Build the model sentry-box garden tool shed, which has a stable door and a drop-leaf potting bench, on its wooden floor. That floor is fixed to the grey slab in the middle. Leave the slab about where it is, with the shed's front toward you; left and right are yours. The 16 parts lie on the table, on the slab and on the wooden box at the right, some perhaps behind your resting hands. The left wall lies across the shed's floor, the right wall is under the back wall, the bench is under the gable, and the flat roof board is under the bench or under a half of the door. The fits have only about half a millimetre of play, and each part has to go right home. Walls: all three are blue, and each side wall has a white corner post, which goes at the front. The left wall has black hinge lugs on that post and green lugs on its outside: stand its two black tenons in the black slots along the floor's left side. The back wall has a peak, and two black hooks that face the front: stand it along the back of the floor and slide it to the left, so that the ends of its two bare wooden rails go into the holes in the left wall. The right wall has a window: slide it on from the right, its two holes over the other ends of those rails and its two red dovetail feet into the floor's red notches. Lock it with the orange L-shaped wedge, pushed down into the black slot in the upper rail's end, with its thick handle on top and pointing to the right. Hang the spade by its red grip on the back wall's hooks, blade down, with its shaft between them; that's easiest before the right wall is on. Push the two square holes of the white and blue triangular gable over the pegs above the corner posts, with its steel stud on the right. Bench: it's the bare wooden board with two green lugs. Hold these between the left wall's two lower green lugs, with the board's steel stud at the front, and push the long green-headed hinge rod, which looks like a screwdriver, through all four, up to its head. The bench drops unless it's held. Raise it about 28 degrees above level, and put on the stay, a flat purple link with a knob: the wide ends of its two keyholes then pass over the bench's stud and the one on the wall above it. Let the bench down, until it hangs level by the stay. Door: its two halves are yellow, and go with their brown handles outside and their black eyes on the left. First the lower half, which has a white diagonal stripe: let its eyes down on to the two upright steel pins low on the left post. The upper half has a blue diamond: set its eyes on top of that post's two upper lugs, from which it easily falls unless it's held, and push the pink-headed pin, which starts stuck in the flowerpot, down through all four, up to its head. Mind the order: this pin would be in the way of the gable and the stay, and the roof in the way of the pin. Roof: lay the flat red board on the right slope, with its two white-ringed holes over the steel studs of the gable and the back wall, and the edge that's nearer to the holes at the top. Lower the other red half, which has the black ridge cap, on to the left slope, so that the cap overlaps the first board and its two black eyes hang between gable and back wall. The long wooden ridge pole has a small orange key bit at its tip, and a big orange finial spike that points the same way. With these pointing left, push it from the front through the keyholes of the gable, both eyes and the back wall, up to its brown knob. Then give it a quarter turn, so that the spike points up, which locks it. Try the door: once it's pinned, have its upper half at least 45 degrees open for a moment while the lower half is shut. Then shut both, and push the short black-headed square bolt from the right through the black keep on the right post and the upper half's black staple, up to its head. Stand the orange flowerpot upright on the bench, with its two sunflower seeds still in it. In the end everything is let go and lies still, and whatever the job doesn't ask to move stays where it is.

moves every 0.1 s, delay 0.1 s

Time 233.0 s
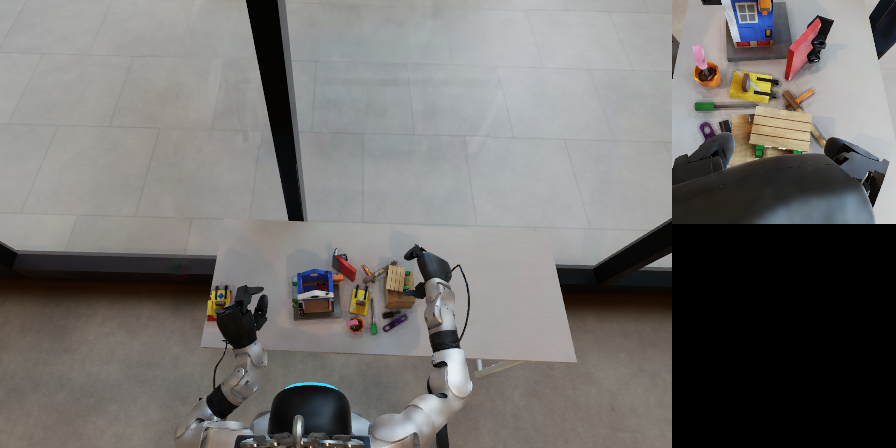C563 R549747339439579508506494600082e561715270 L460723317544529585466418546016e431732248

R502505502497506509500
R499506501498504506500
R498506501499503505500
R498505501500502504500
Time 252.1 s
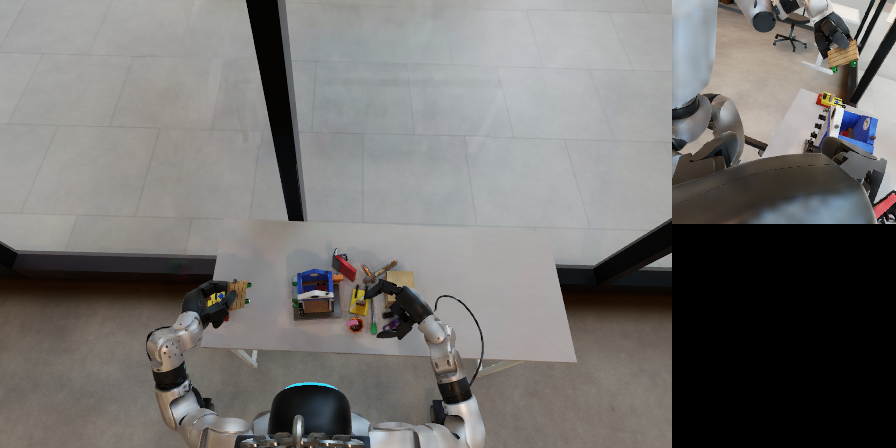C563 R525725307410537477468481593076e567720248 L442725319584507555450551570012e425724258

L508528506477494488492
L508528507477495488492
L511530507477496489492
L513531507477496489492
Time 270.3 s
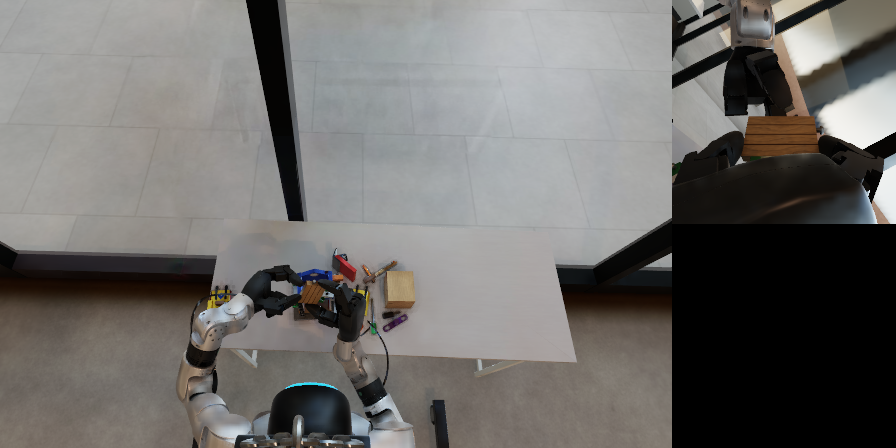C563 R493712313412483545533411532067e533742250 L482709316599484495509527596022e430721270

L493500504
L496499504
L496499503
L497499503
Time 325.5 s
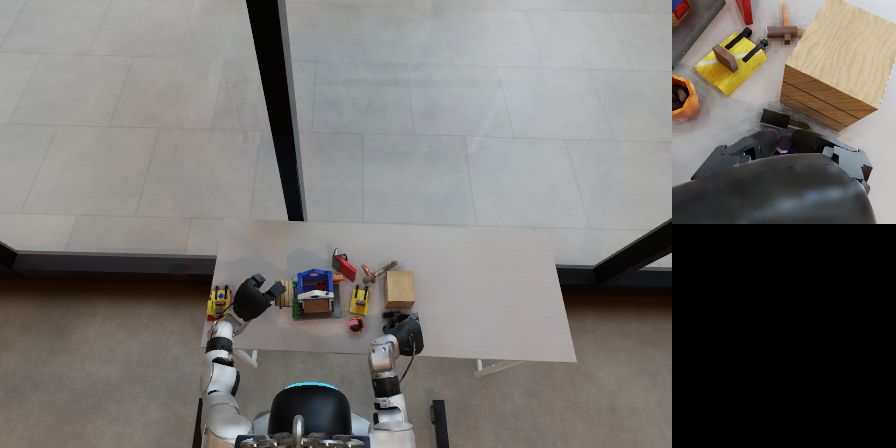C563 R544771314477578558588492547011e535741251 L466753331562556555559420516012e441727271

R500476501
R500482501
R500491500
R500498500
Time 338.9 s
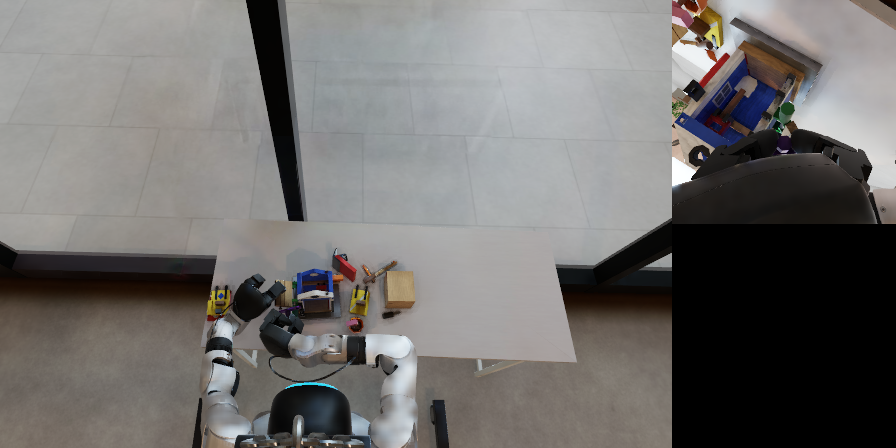C563 R474750310520555581416551485011e534717285 L466753330562556555559421516011e441727271

R500500502
R500500502
R500500504
R500500504
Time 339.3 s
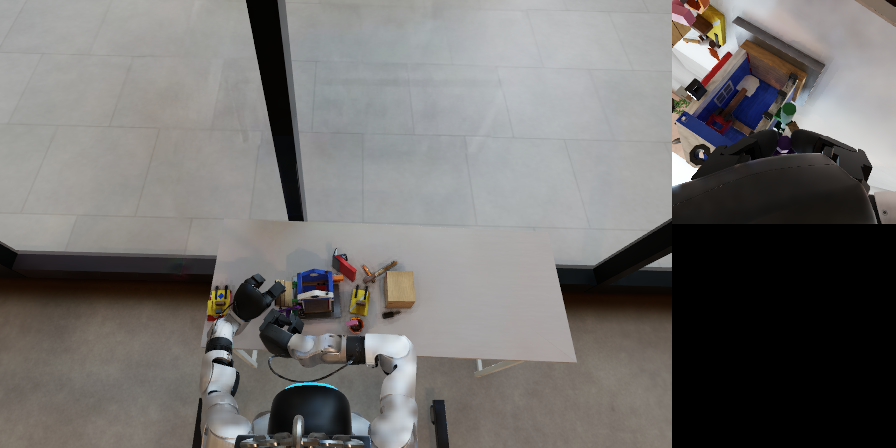C563 R475750311520554581416553486011e534717285 L466753330562556555559421516011e441727271

R500500504
R500500504e498493504
R499500505e498492504
R499500507
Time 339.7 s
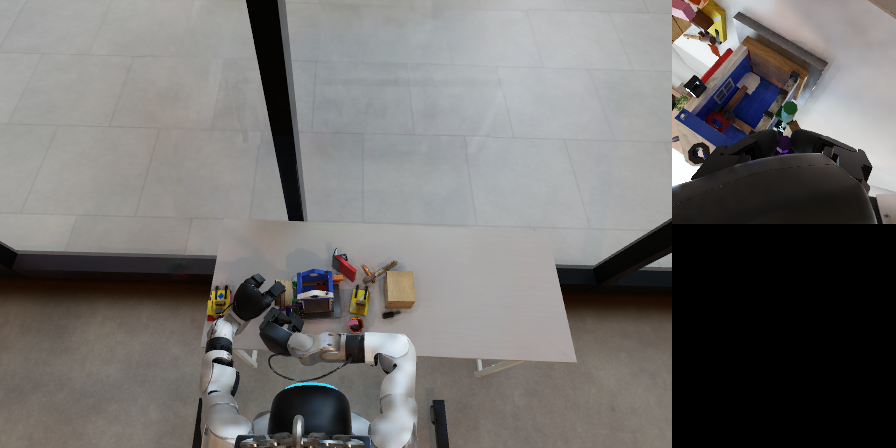C563 R474750312520553582417554486011e534716285 L466753331562556555559420516011e441727271

R500501506
R500500506
R500500504
R499500502
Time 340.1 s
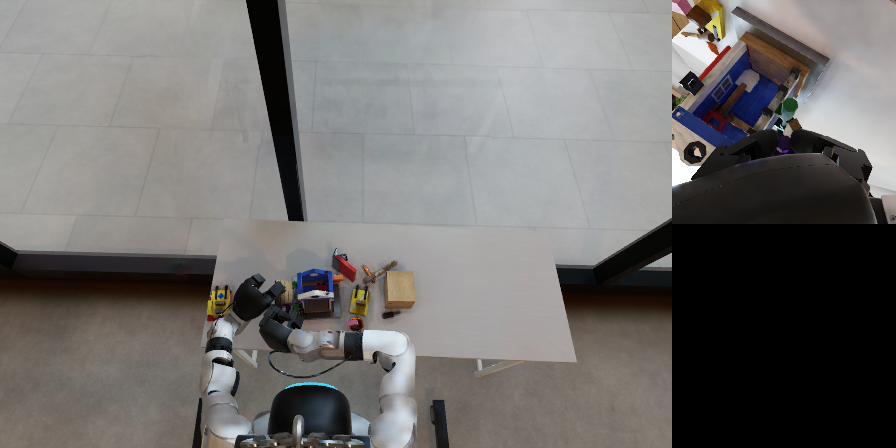C563 R474750313520553582417553486011e533715286 L466753331562556555559421516011e441727271

hold
hold
hold
hold
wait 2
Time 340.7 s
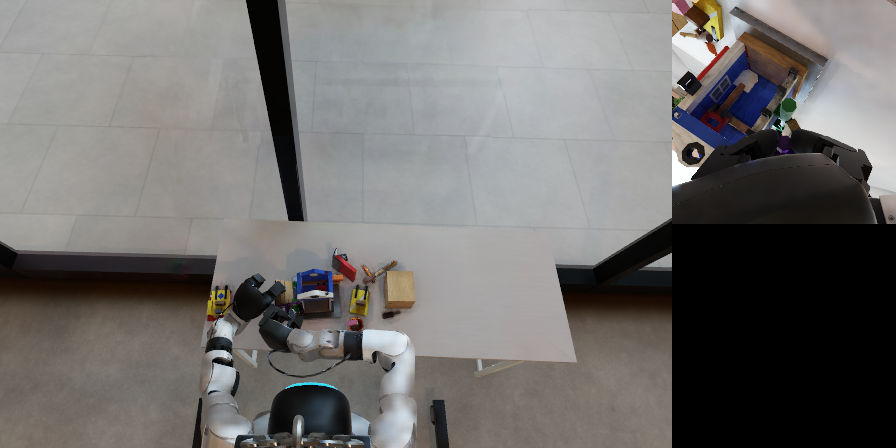C563 R474751313520554582417553486011e533714286 L466753331562556555559421516011e441727271

R500500500
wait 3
R500501500500500499493 L500501500
R500501500500500498493 L499502500
R500502500500500497493 L498503500
R500502500500500496493 L499504500
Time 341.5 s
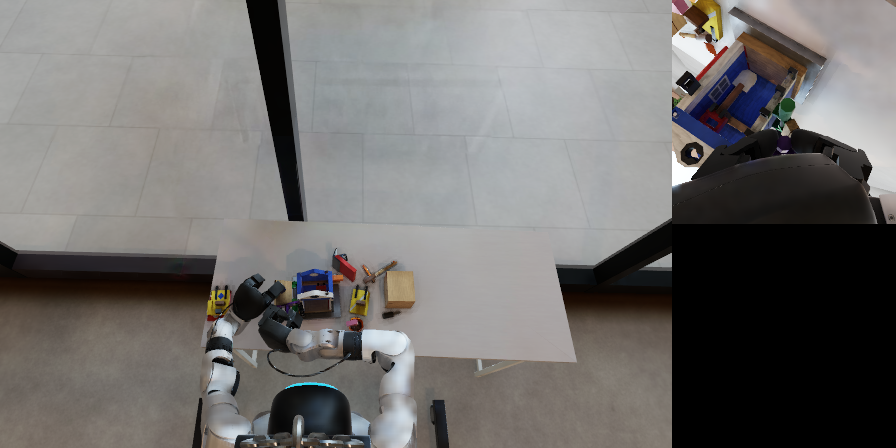C563 R474751313520554582417553485011e532714286 L466753331562556555558420516011e441727272

R500502500500500495493 L498505500
R500502500500500495493 L498505499
R500502500501499496493 L498505499
R500502500501499496493 L498505500
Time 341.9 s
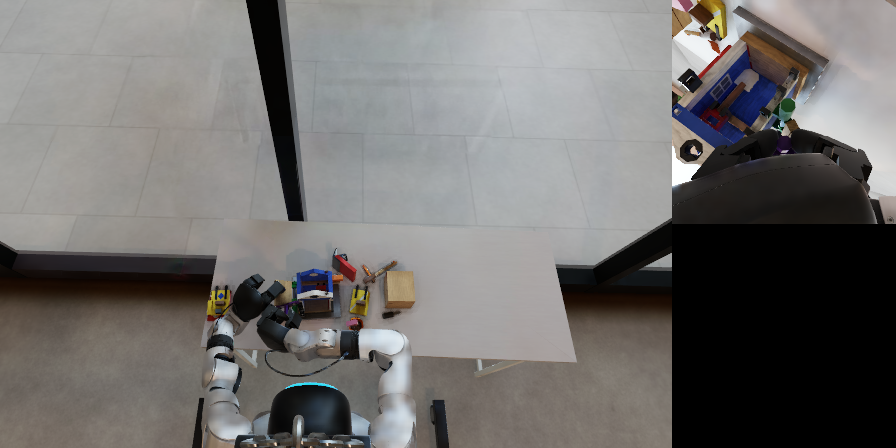C563 R473751314523553582419557486011e531714287 L466753331563554555556419515011e442726273

R500502499500499497493 L498506500
R501502500 L498506499
R501502499 L498505499
L498504499
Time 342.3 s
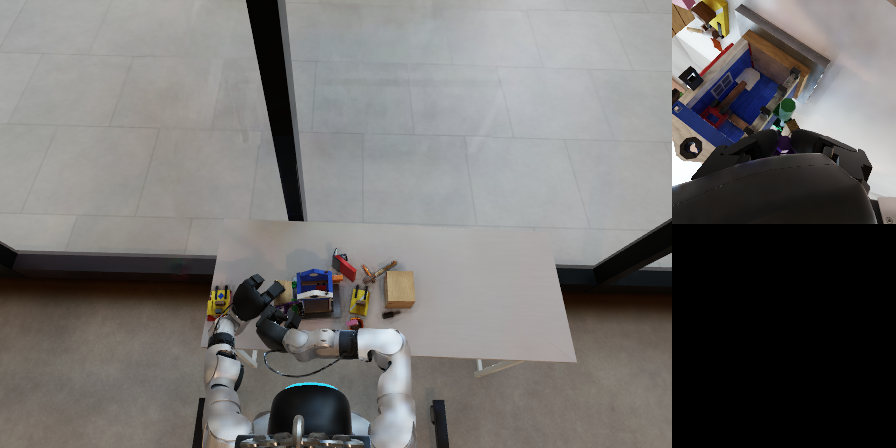C563 R473751314524552582420558486011e530714287 L466753331564554555556418514011e443725275

L498504499
L498504499
L498504499
L498504500
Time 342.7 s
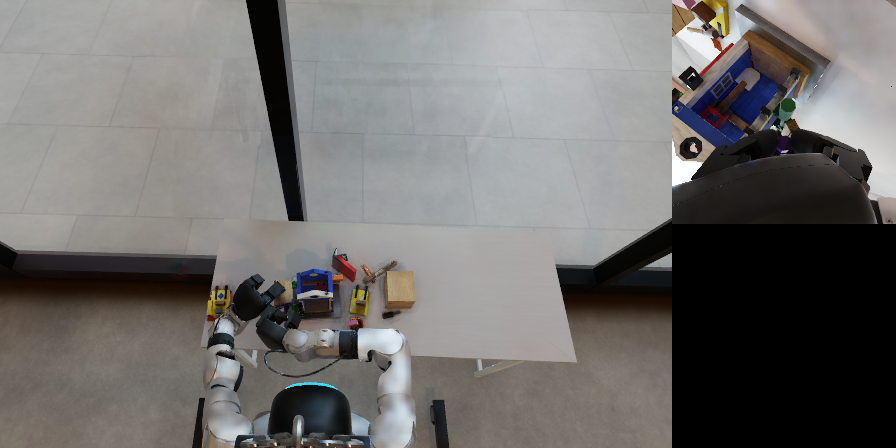C563 R473751314524552582420558486011e530714287 L466753331564554555557419514011e443725275

L498503500
R500501500500500499514 L498504499499499502522
R500501500500500499512 L498504500499499502522
R500500500500500500508 L498504500499499502518e502497504
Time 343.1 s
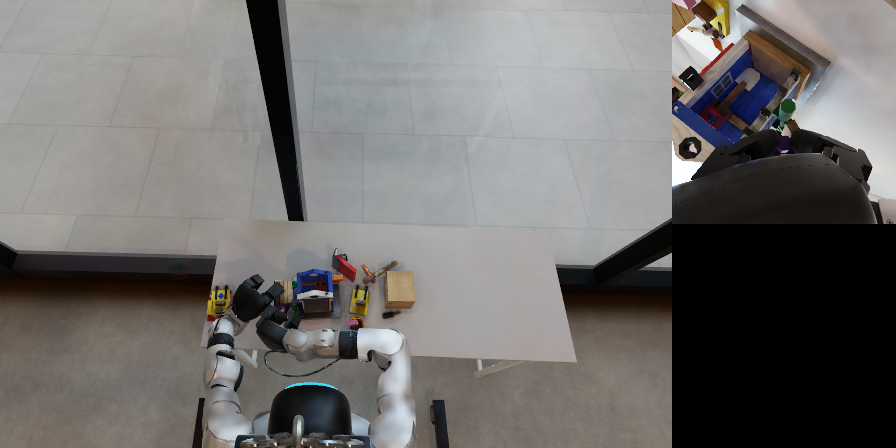C563 R473751314524552582421559486012e530714287 L465755330562556555558420516015e443725275

R500499500500500501505 L501499501501501499510
L502496502502501497508
L502496502502500497506
R499498497 L503496501502501498505
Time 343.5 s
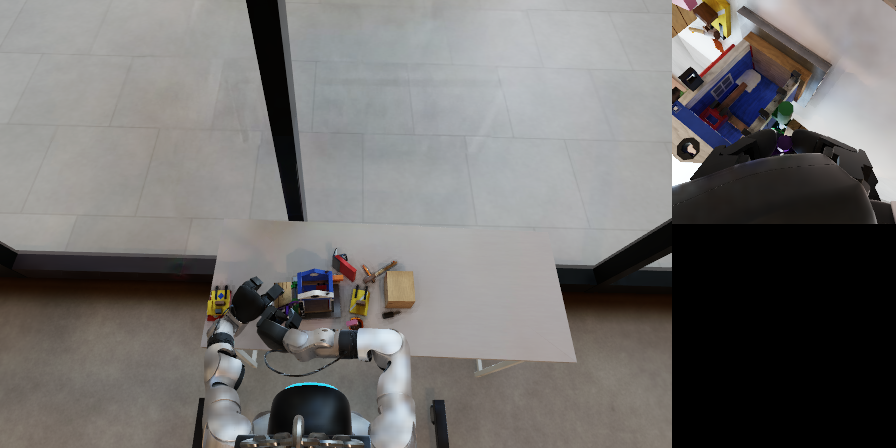C563 R474752314524552582421560486013e530714287 L464757330560560554561423518023e443724276

R498498494 L504495502502501498505
R498497490 L501493501502501498505
R497497487 L498490499502501498500
R496496485 L495486498502501498500
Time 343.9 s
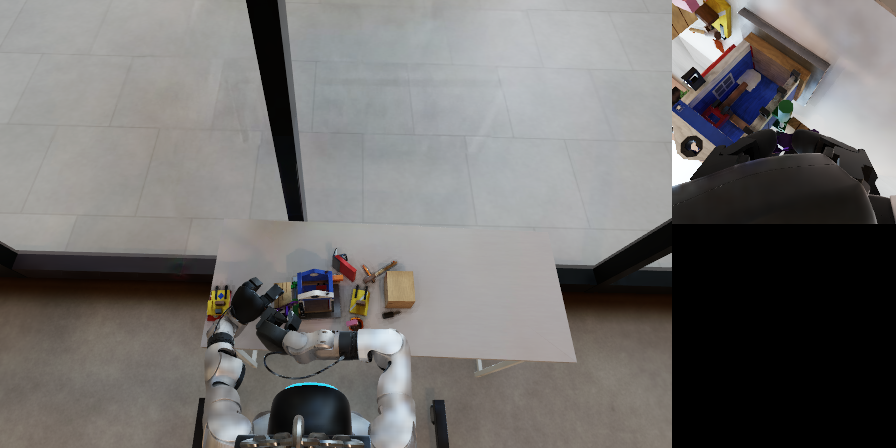C563 R473751312524552582421559486014e530714287 L463758329559560553561423519024e443724275

R497497486 L494482499504501496500
R497498487 L497480501504501495500
R497500491 L500483502504501495500
R498501494 L500484501504501495500
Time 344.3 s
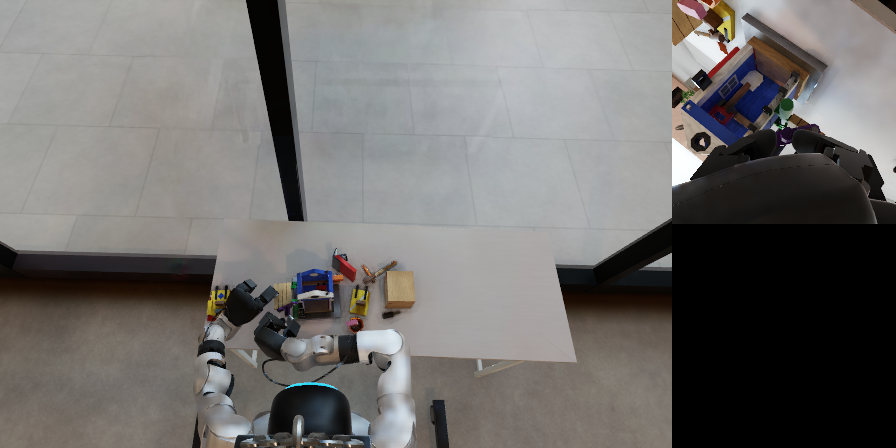C563 R473749309524551582421559487014e530714287 L460756328558562553562424520025e438726270

R498502496 L500484502504501495500
R498502496 L497484501504500495500
R499502497 L497483501504501495500
R499502497 L498484501504501495500
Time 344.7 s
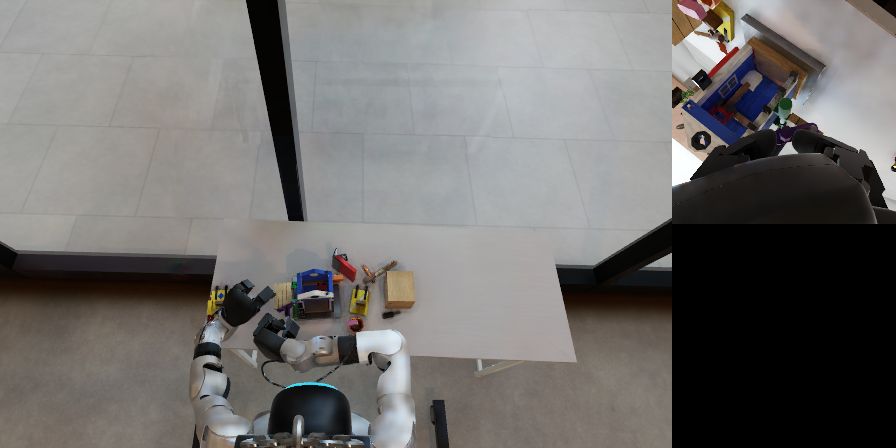C563 R473749308524551582421559486014e530714287 L459755327559561553562424519025e436727268

R499501498 L500486502504501496500
L502488502504500496500
L502488503504500496500
L502488504504500495500
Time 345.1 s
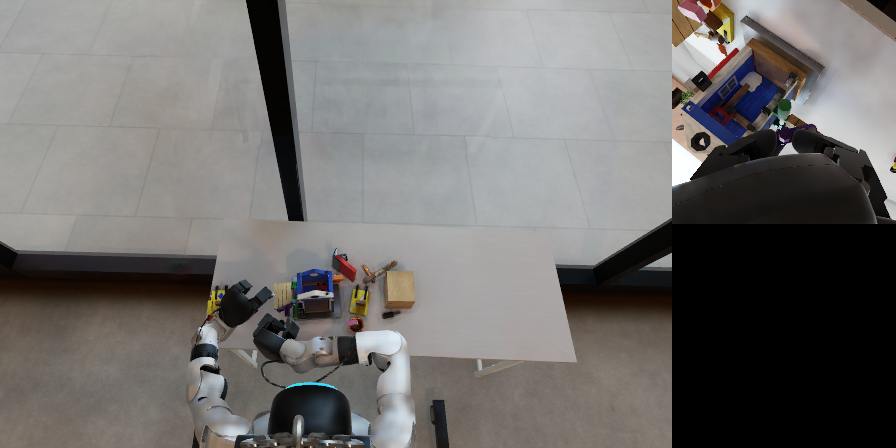C563 R473750308524551582421559486014e530714286 L458754326560561552562424519025e435726267

L502489504504500496500
L502489504504500496500
L502491503503500496500
L502494502503500497500
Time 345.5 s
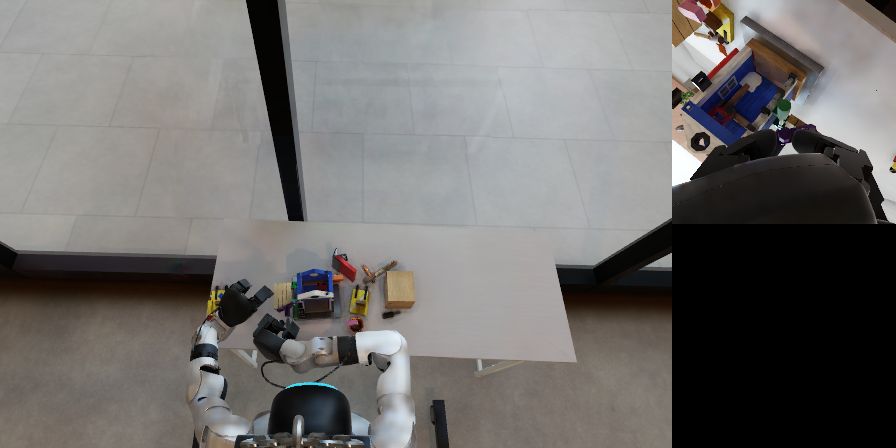C563 R473750308524552582421559486014e530714286 L458752327560559554560422518025e435726267

L501496501
hold
hold
hold
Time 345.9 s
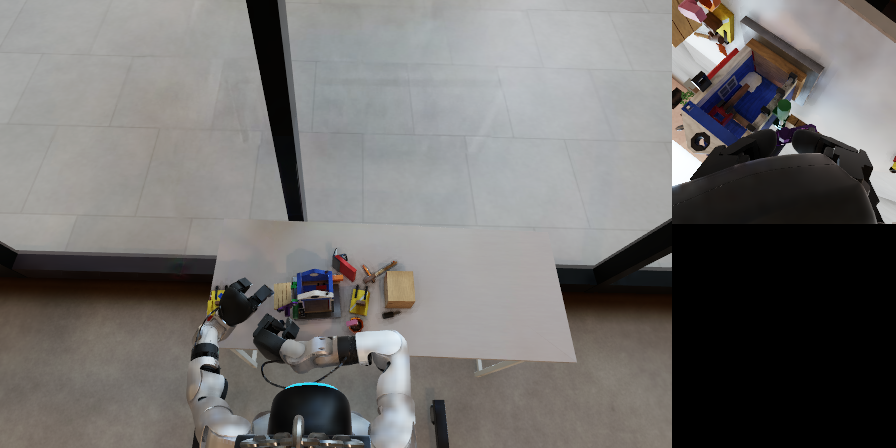C563 R473750308524552582421559486014e530714286 L458751327562556555558420516025e435726267

R503492495499503503506
R507485490498505507506
R510477487495509513506
R514474489494513516505
R515474489493514518505
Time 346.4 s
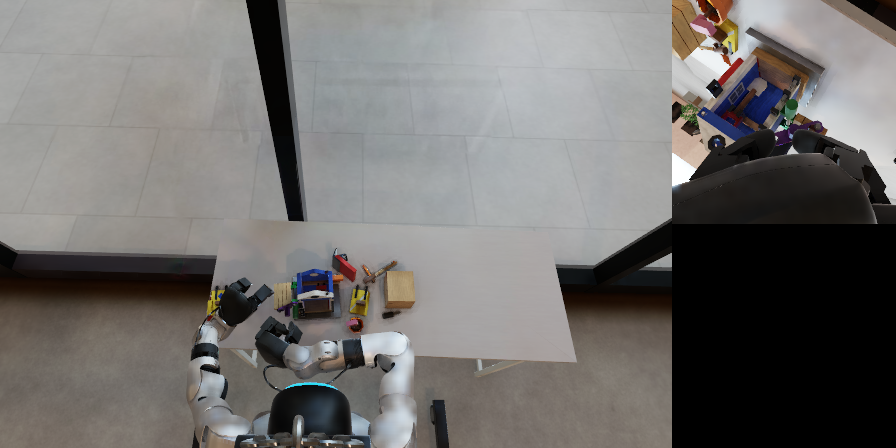C563 R475745304525557578415552490016e533715286 L458751327562556555558420516025e435726267

R515476490494515518500
R515478492494515518500
R515479493495515518500
R516481496495516518500
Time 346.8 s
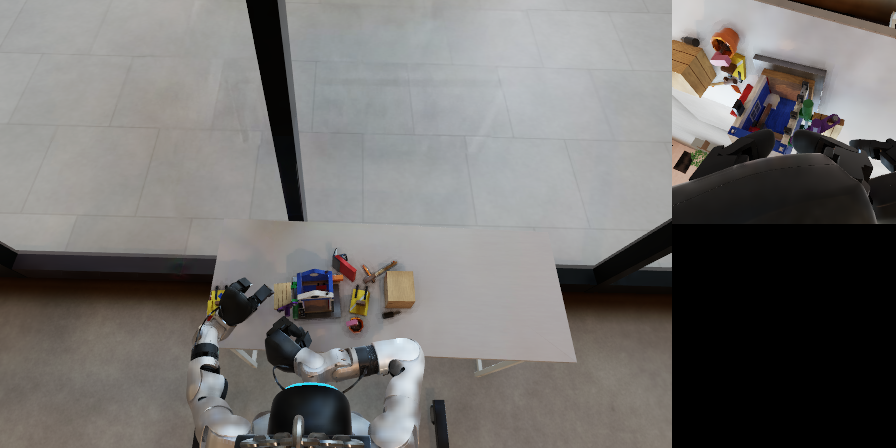C563 R480739300526569568406534501016e539718283 L458751327562556555558420516025e435726267

R516483497495517518500
R516484498495517517500
R516486499496517517500
R516488500496517516500
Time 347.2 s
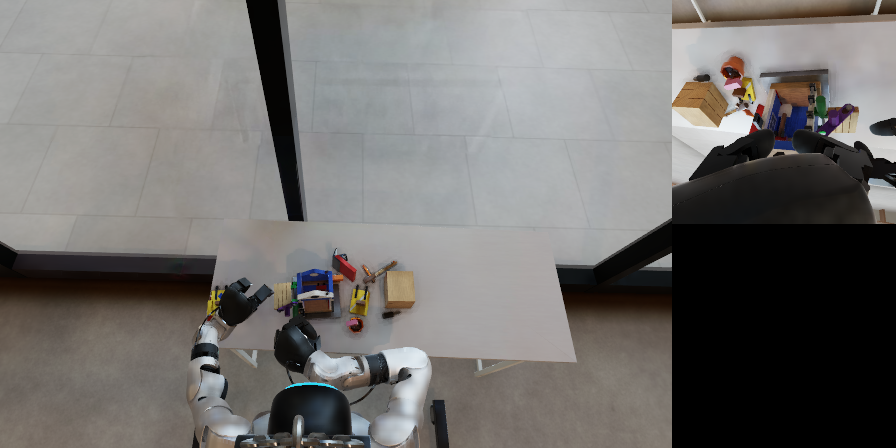C563 R485734298523579557403516518017e543722279 L458751327562556555558420516025e435726267

R517490501495518516500
R517491502495518515500
R517493502495518515500
R517495503495518514500
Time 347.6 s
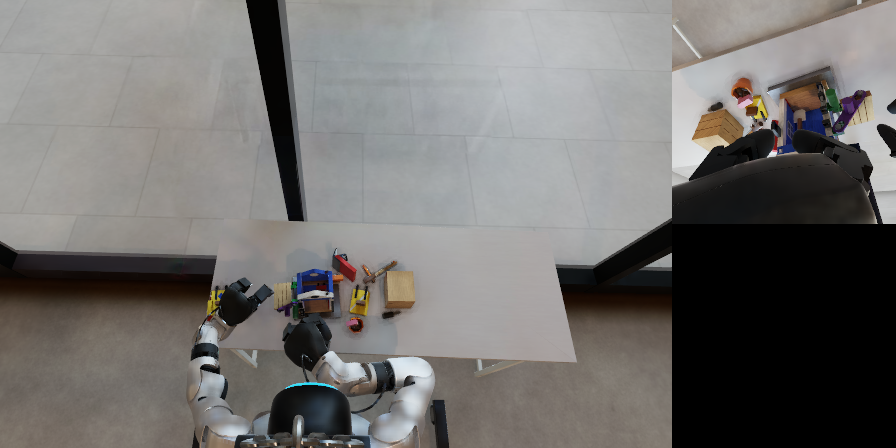C563 R491731297519586546407501537017e545725275 L458751327562556555558420516025e435726267

R517496504495518514500
R517498506495519514500
R517500506495519514500
R517502508495519513500
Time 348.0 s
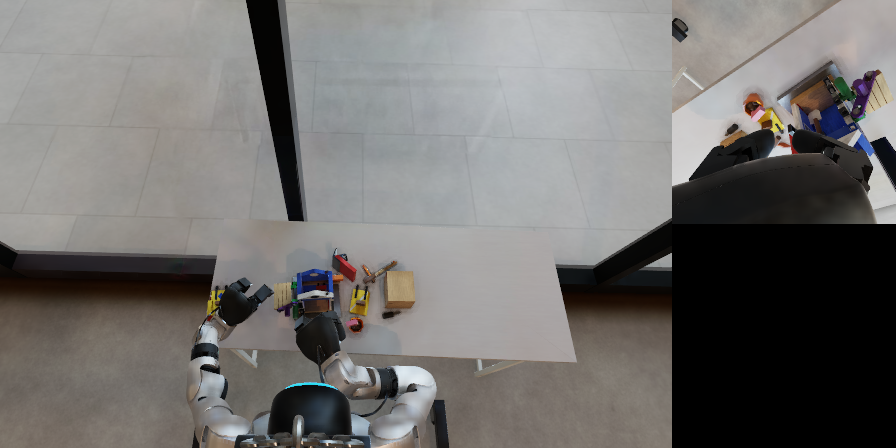C563 R496731299514592536418490557017e546729270 L458751327562556555558420516025e435726267

R517504508495519513500
R517506510495520512500e498511485
R517507510495520512500
R516509512495520511500
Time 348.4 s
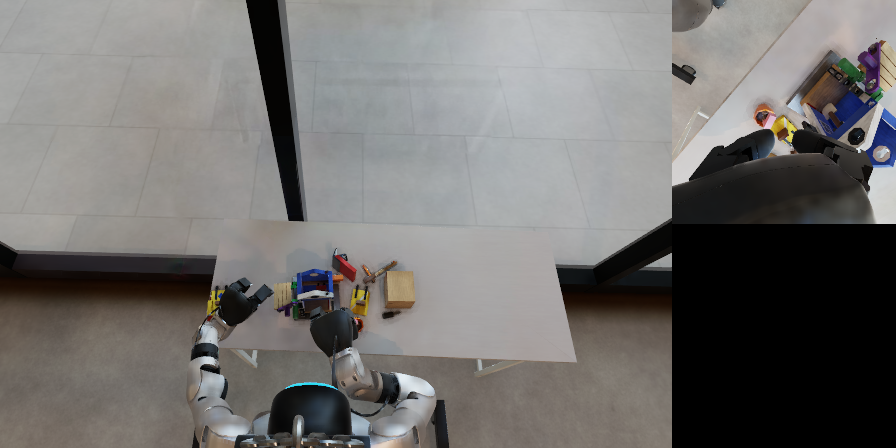C563 R502733301506596526435484574017e546732265 L458751327562556555558420516025e435726267

R517510512495520511500
R516513513494520511500
R517514514494520510500
R516516515494520510500
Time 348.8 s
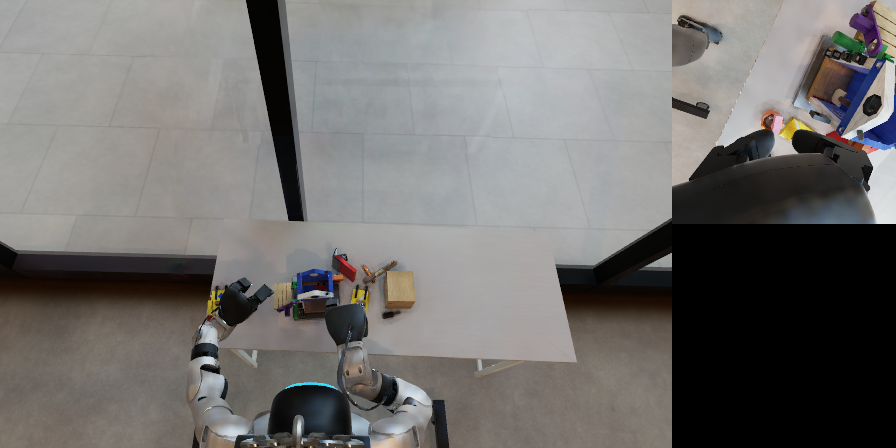C563 R507737305498598518457483589017e545735262 L458751327562556555558420516025e435726267

R516518515494520509500
R515521516493520509500
R516523517493520509500
R516525518493520509500
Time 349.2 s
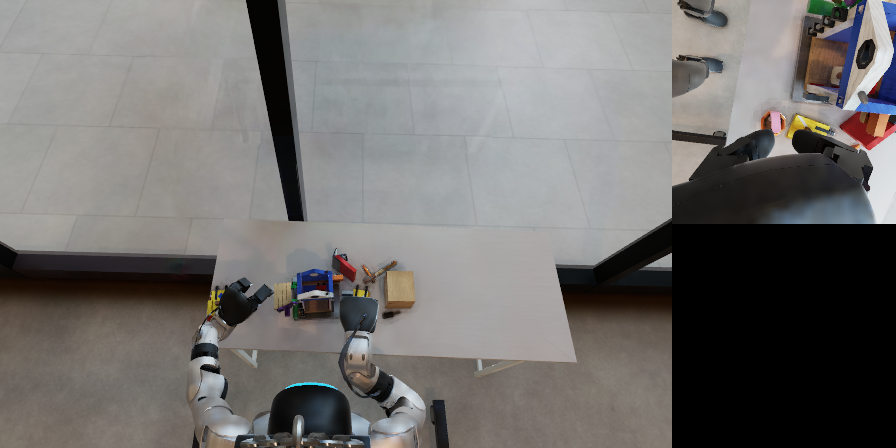C563 R512742311489599512482486597017e542737261 L458751327562556555558420516025e435726267

R516527519493521508500
R515529520492521507500
R515528521493520507500
R511519515495513504500
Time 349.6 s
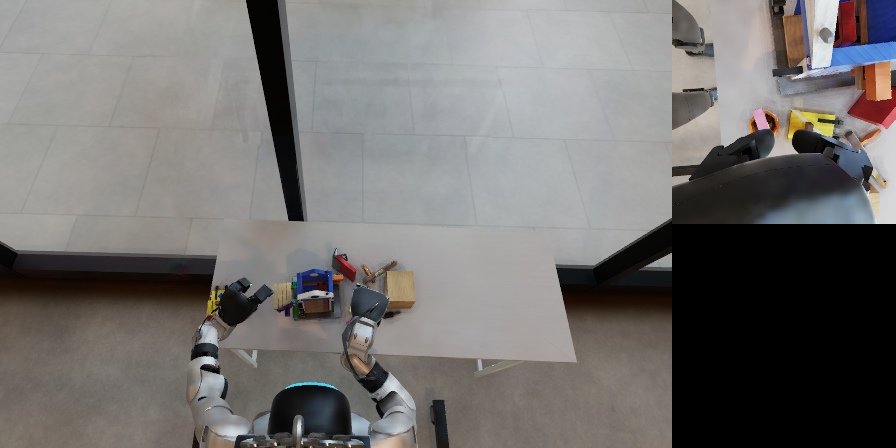C563 R517751317480598507508495600017e537738262 L458751327562556555558420516025e435726267

R509517512496510503500
R507515512497508502500
R507516513497509502500
R505512510498507501500
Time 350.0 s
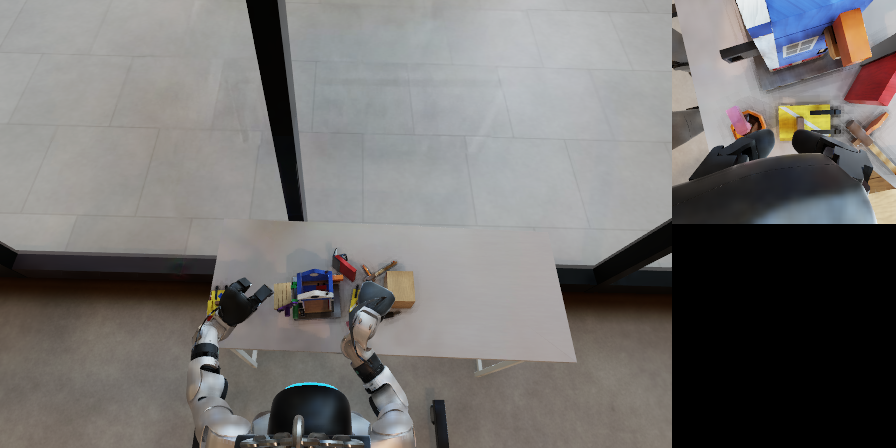C563 R521758322475597504522501598017e533737264 L458751327562556555558420516025e435726267

R503510508499504500500
R501509506
R499508506501501499500
R498506505
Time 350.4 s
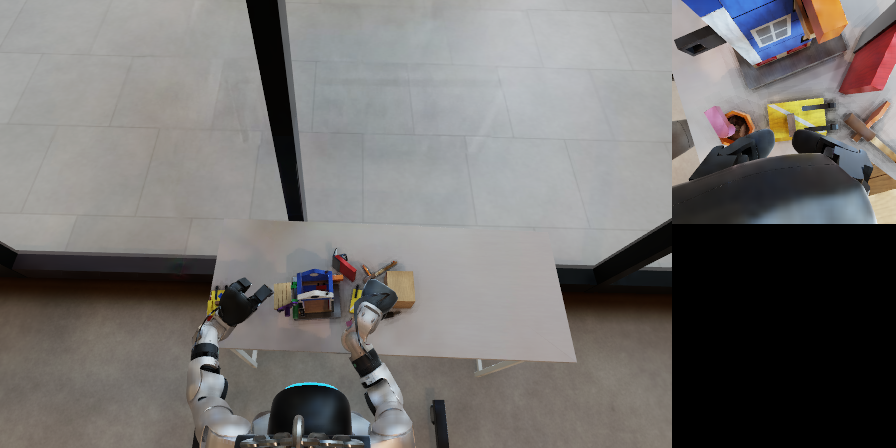C563 R523762324473596504529504596017e531737265 L458751327562556555558420516025e435726267

R498505505501500499500
R498505505
R498504505501500498500
R497502504
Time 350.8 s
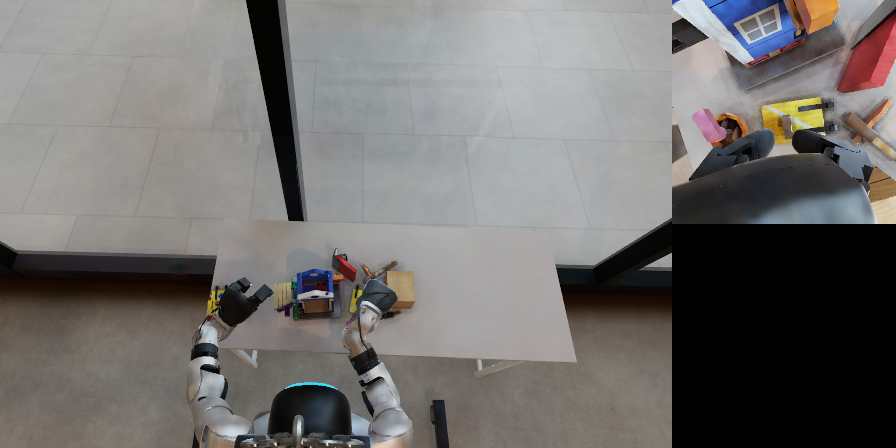C563 R523765325472596504531505595017e529737265 L458751327562556555558420516025e435726267

R497499503
R498498502501498498500
R498497502501498498500
R497497502501497498500
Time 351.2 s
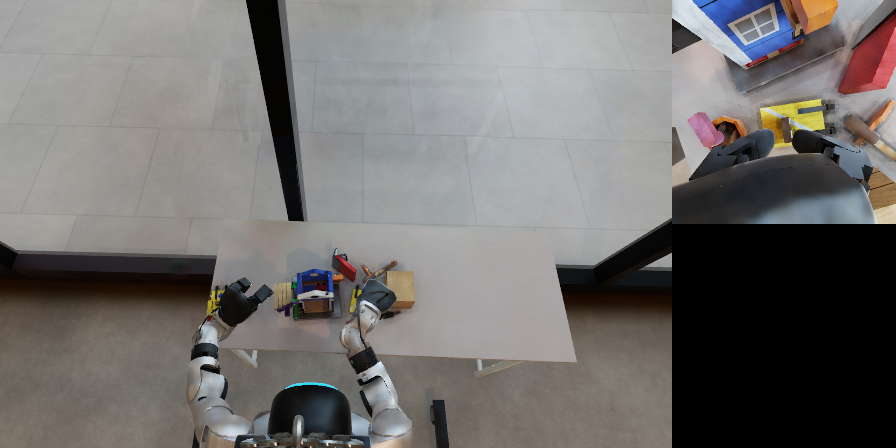C563 R522766326472596504532506595017e528737266 L458751327562556555558420516025e435726267

R497497502501497498500
R498498502501498498500
R499498501
hold
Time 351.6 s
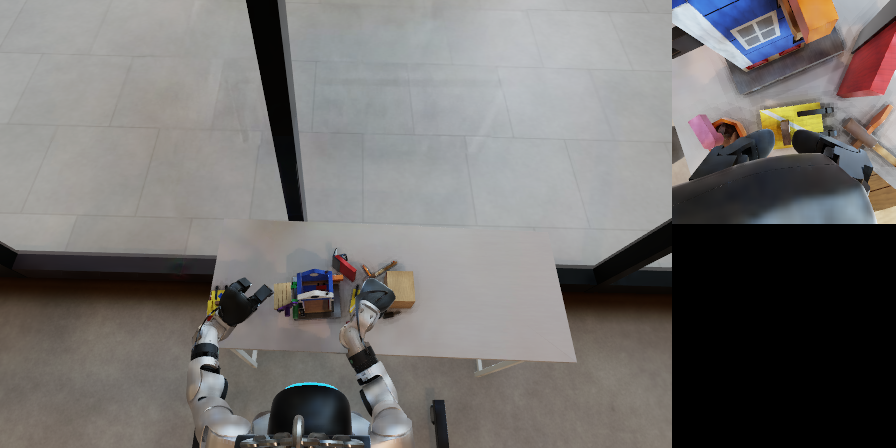C563 R522765326472596504530505595017e528736266 L458751327562556555558420516025e435726267

hold
hold
hold
hold
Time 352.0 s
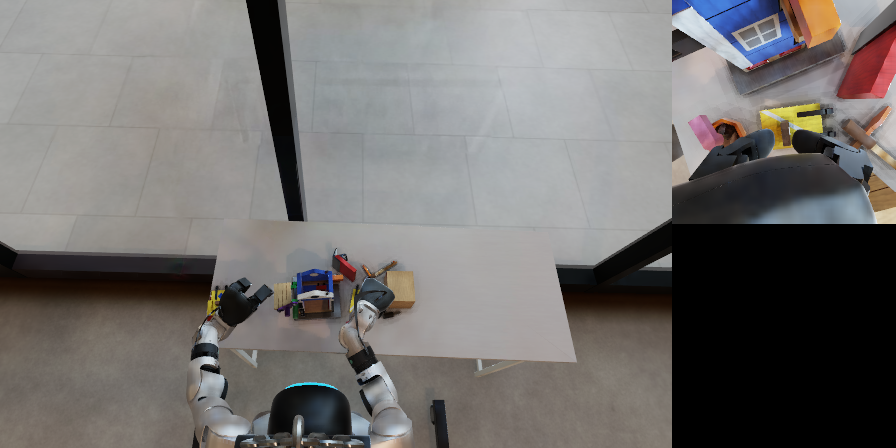C563 R521765326473596504530504595017e528736266 L458751327562556555558420516025e435726267

R499504500
R499508500
R499511500
R497512499499499501500
R497509499
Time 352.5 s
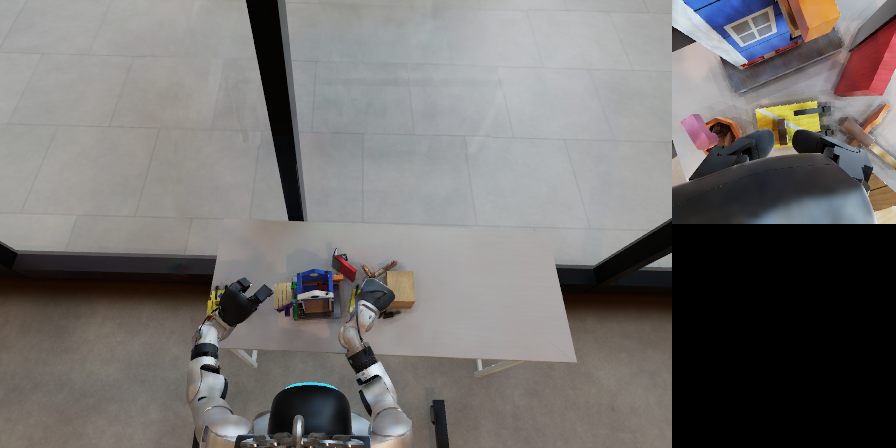C563 R522767327475597505530503595017e528737266 L458751327562556555558420516025e435726267

R497509498
R497510498
R497511498
R497508498
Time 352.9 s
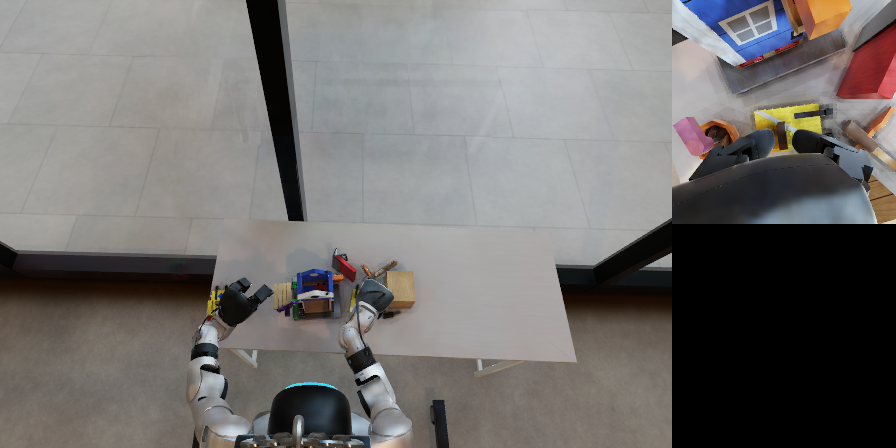C563 R522769327475597505530502595017e527737266 L458751327562556555558420516025e435726267

R498506498
R498504498
R498504498
R498503498
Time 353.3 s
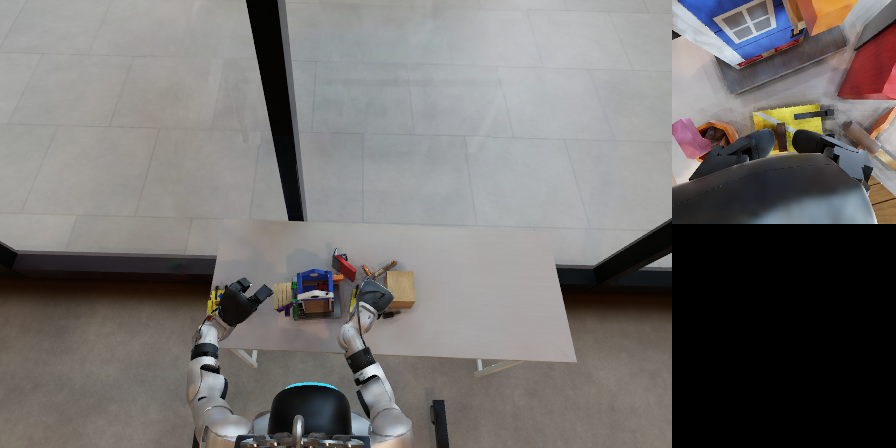C563 R521770327475597505530503595017e527737266 L458751327562556555558420516025e435726267

R498503498
R498502499
R499502499
hold
hold
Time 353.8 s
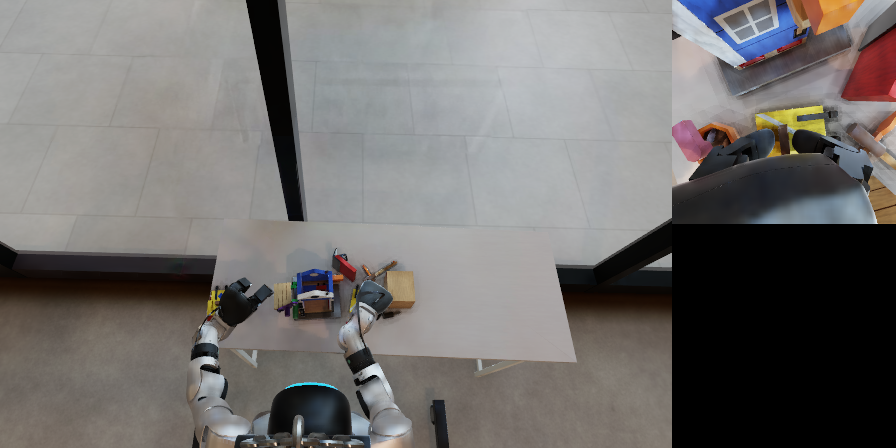C563 R521771326474596504530504595017e526737265 L458751327562556555558420516025e435726267

hold
R500500500500499500481
R500500500500499500481
R500500500500499500489
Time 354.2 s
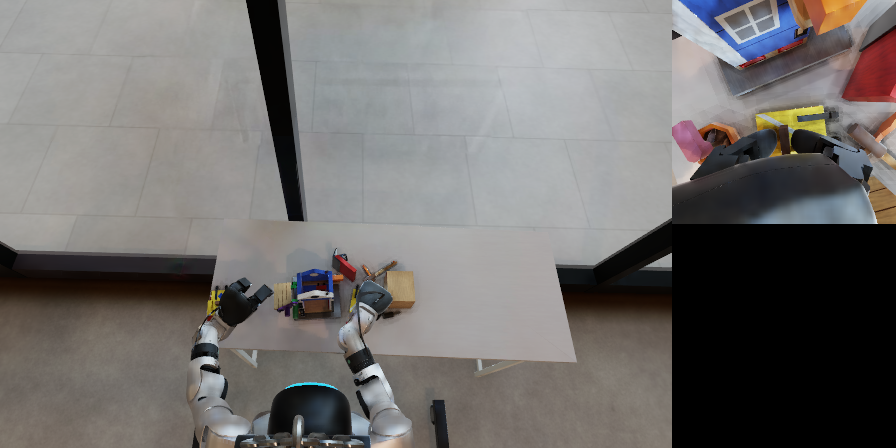C563 R521771326474596504529504596010e526737265 L458751327562556555558420516025e435726267

hold
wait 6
R500495500
R500490500
R502482501
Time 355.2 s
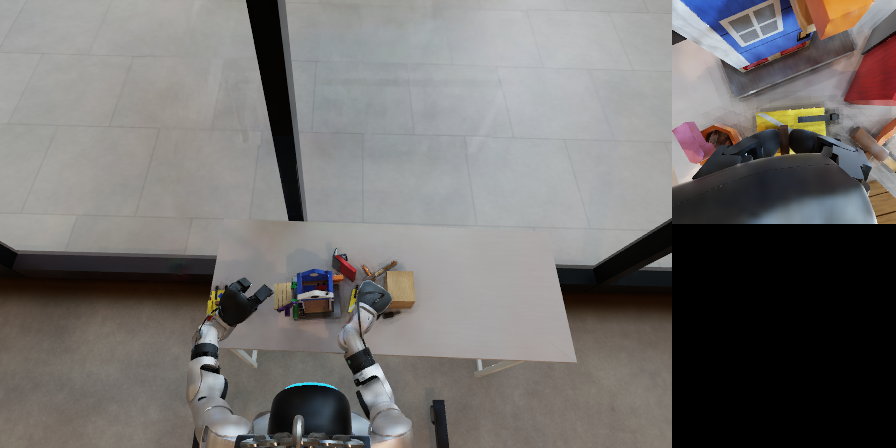C563 R520770326472596503528505596007e527737265 L458751327562556555558420516025e435726267

R503476502
R502481503
R501489502
R501496502
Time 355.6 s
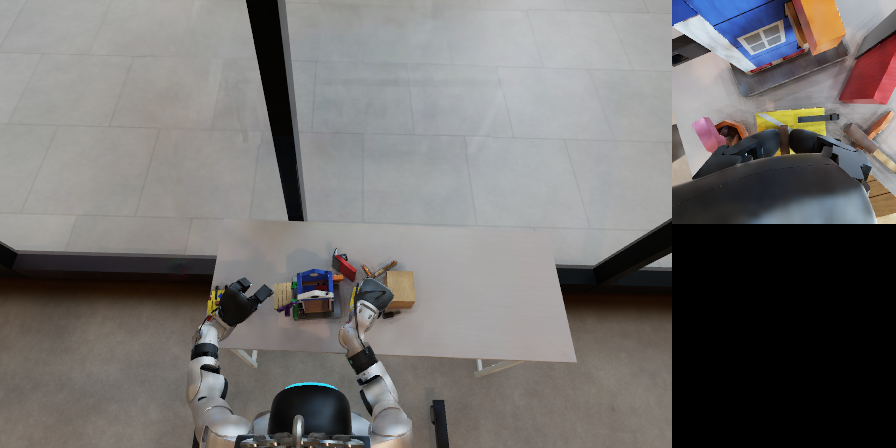C563 R520765326473596503528505596007e529736266 L458751327562556555558420516025e435726267

R501497502
R502497502
R502497502
R502498502
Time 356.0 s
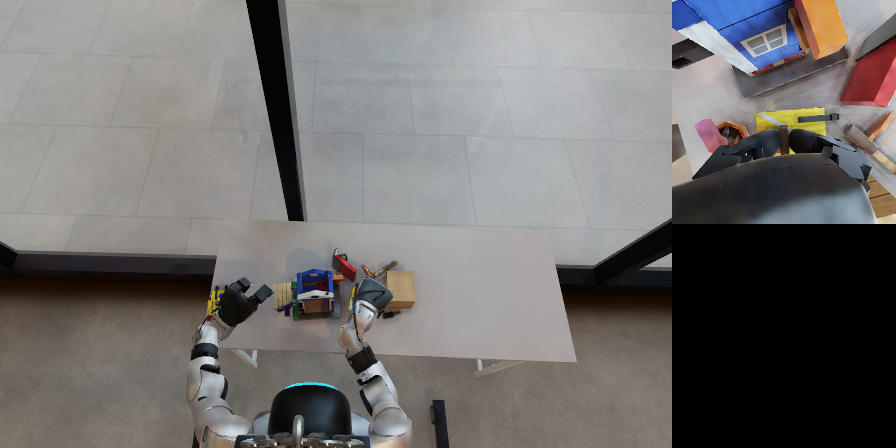C563 R520765326473596503528505596007e529736266 L458751327562556555558420516025e435726267

R501498501
hold
hold
hold
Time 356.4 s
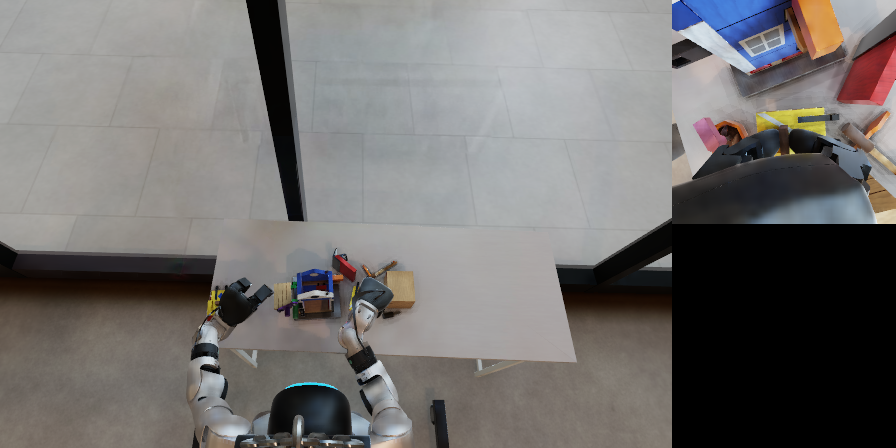C563 R520764326474596504528504596007e529736266 L458751327562556555558420516025e435726267

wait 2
R510480501504497503497
R521460501508495506497
R526443502513492509497
R520440500513490513497
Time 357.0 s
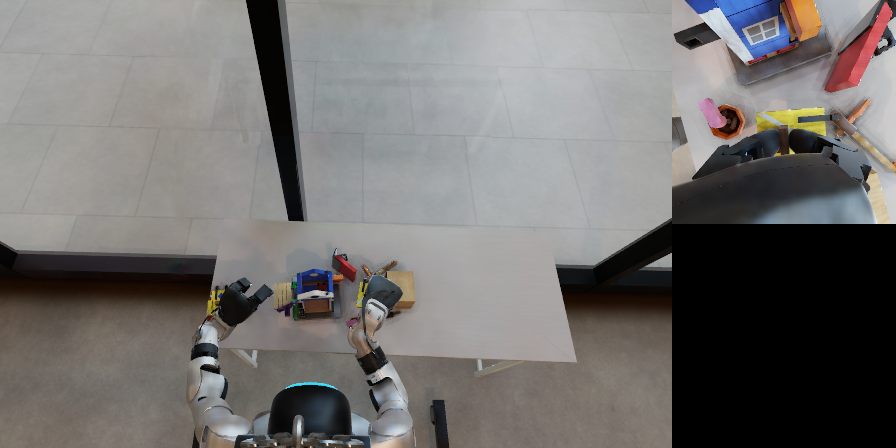C563 R526756327471595509526499597007e535736266 L458751327562556555558420516025e435726267

R517440500514488515497
R517442500515488516497
R513446501516488516497
R511449501516488516497
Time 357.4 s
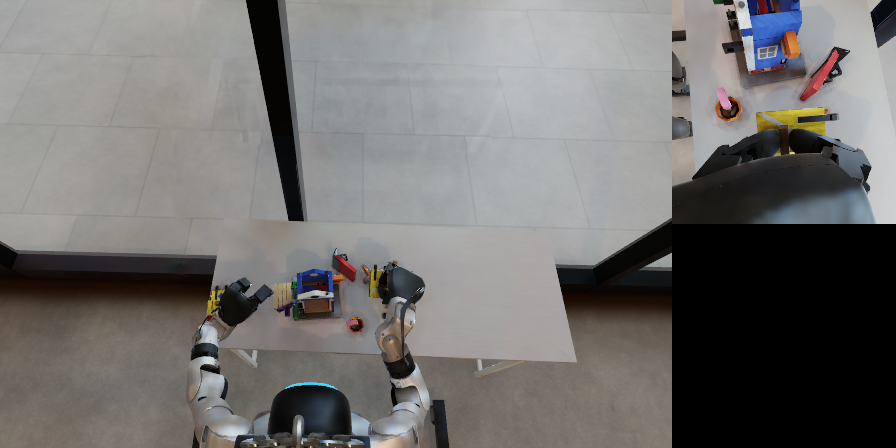C563 R533735327455587521514484598007e545733265 L458751327562556555558420516025e435726267

R508455501516488515497
R506458501517489515497
R501462502517489515497
R498465502517489515497
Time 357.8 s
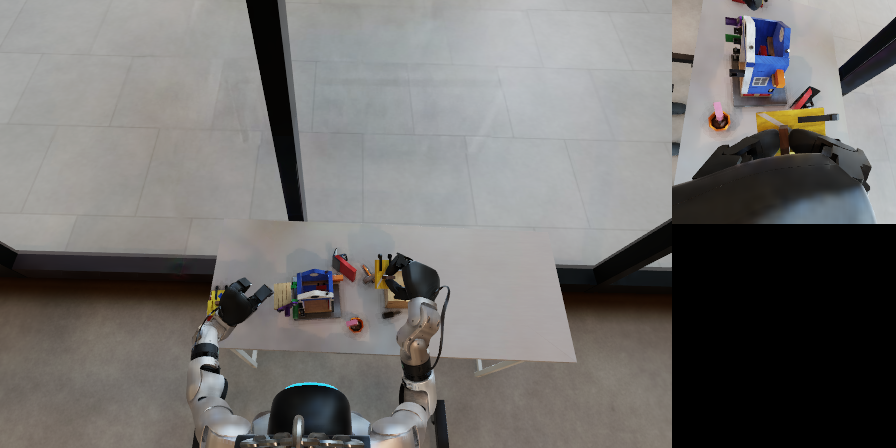C563 R535720328439574529505467594007e548732265 L458751327562556555558420516025e435726267

R492471501517488515497
R490477501517488515497
R485483501517489515497
R482487501516489516497
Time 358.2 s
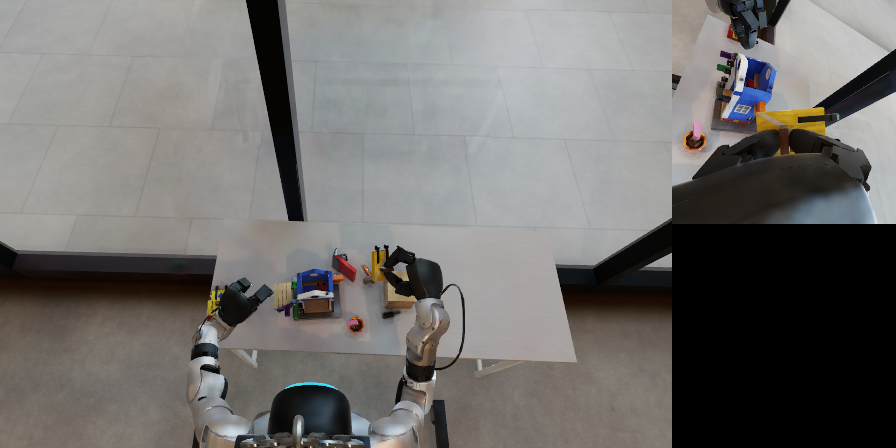C563 R532711328424556533499449586007e546733265 L458751327562556555558420516025e435726267

R476493501516488516497
R473498501516488515497
R473507493516491507497
R476513485515494498497
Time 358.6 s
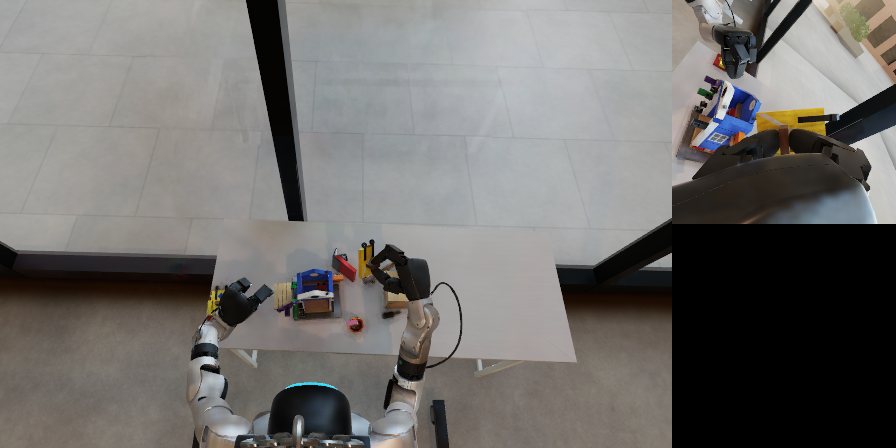C563 R524709329413537532499433574007e540736263 L458751327562556555558420516025e435726267

R481516478515497489497
R485514476516498485497
R487513476517499483497
R487513478517499483497
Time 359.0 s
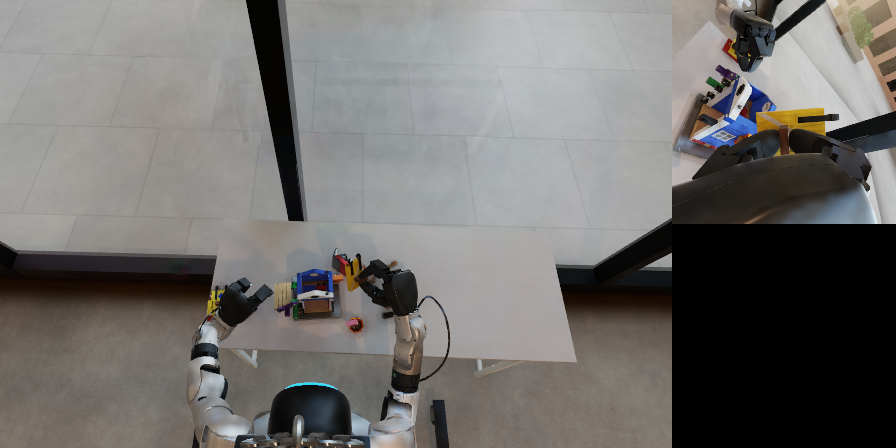C563 R518715323417543536488423563007e539740255 L458751327562556555558420516025e435726267

R487514479517500482497
R488516480516500482497
R488516481516500482497e506501477
R489517482516500482497e506500478
